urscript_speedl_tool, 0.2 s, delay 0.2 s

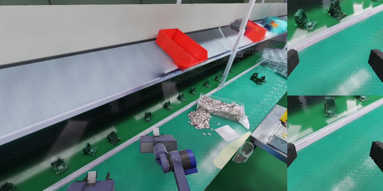R 58 566 455, -2 57 82, 100 -1 3, 73. L -179 570 261, -5 56 82, 100 0 6, 72. Base. Head 0 34. Camera 705, 0 57 82, 100 0 0

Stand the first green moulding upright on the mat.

speedl(in_tool([0.000, 0.000, 0.000, 0.00, 0.00, 0.00]), a=5) # right
rq_move(29) # right
speedl(in_tool([0.000, 0.000, 0.000, 0.00, 0.00, 0.00]), a=5) # left
rq_move(31) # left
set_base([0.051, 0.007, 0.00])
set_head([0.00, 0.00])
